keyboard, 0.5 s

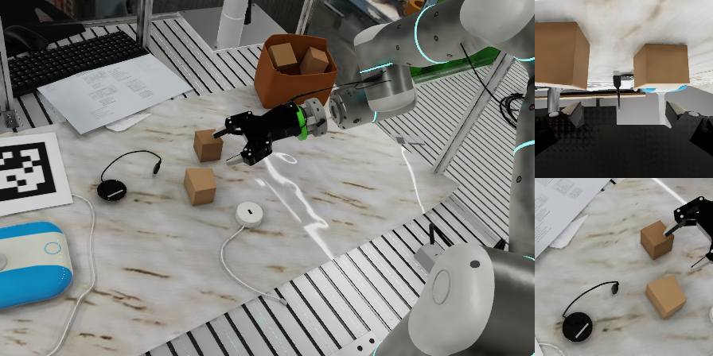R 65 750 821, -84 40 -38, 40 -3 -92, 85. Camera 831, 16 70 70, 97 -23 0

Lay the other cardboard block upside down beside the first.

> a3 f2 w27 l1
